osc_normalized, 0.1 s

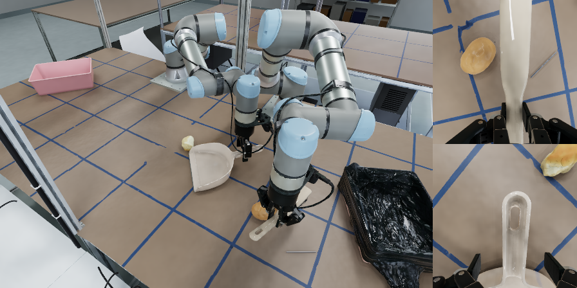R 469 341 66, 0 0 -100, 74 67 0, 87. L 733 575 139, 0 0 -100, 25 97 -1, 26. Camera 1158 643 763, -64 -40 -65, -53 85 0

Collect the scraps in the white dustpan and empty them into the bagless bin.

[-0.002, -0.006, -0.006, 0.000, 0.000, 0.000, -0.09, 0.000, 0.000, 0.000, 0.000, 0.000, 0.000, 1.00]
